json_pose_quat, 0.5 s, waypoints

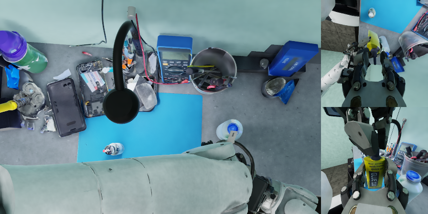R 243 -69 169, 47 86 17, 88 -48 -1, 48. L 241 -73 218, 4 -9 -100, 97 25 1, 30. Camera 290 1 890, 11 6 -99, 1 -100 -6
{"right": {"position": [0.243, -0.069, 0.169], "rotation": [0.393, -0.557, -0.325, -0.656], "gripper": 0.048}, "left": {"position": [0.241, -0.073, 0.218], "rotation": [0.042, 0.611, 0.790, -0.025], "gripper": 0.030}}

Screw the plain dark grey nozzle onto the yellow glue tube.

{"right": {"rotation": [0.393, -0.556, -0.326, -0.656], "gripper": 0.003}, "left": {"position": [0.241, -0.079, 0.219], "rotation": [-0.008, 0.309, 0.951, -0.009]}}
